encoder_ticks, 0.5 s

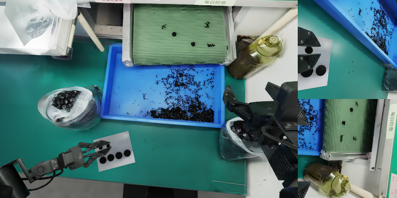R joints 45 -8 0 -153 0 49 0, 318 -233 299, 78 1 -62, 9 -99 10, 103. L joints 37 55 -29 -77 7 -37 -16, 74 246 76, 31 -69 -66, -91 -42 1, 14. Camera 159 20 791, 19 8 -98, 7 -100 -7
2563,1956,2049,310,2046,2609,2043,103,2469,2672,1717,1177,2124,1628,1867,14

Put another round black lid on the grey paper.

2563,1956,2049,310,2046,2609,2043,103,2310,2522,1691,1521,2067,1450,1794,1
